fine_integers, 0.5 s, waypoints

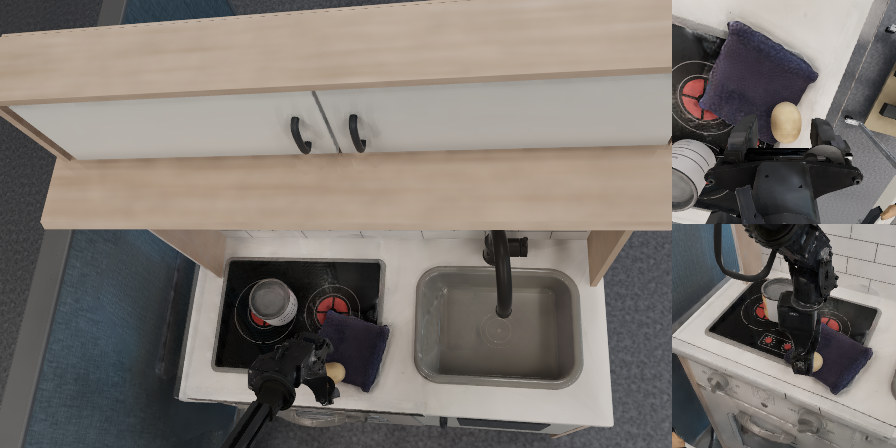R 259 -26 48, 2 1 -100, -95 -30 -2, 56. Camera 156 -246 951, 34 23 -91, 11 -97 -21
25875,-2630,4825,-25152,18512,-222,5600

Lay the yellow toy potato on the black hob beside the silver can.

25884,-2607,3032,-25138,18482,-159,5600
